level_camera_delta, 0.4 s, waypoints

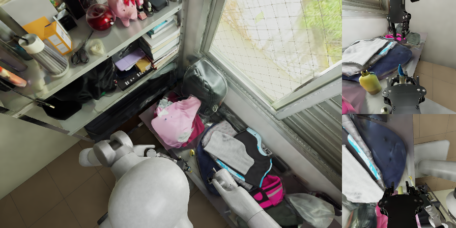R 238 1029 -48, 0 100 0, -84 1 -55, 36. L 107 1124 -3, 92 21 -34, -35 0 -94, 17. Camera 1201, 0 95 31, 100 0 0

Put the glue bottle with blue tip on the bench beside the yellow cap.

R500500500500500500501 L500512499500500500483
